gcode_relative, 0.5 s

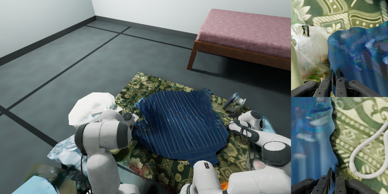R 456 -720 32, 20 -2 -98, -9 -100 1, 10. L 513 170 33, 20 0 -98, 4 -100 0, 9. Camera -53 72 1128, 66 -4 -75, -7 -100 -1

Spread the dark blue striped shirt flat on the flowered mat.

T1 G91 G1 X-0.7 Y0.6 Z-0.1 A0.0 B-0.3 C0.0 S0.0
T2 G91 G1 X0.0 Y0.2 Z0.1 A0.0 B0.1 C0.0 S0.3
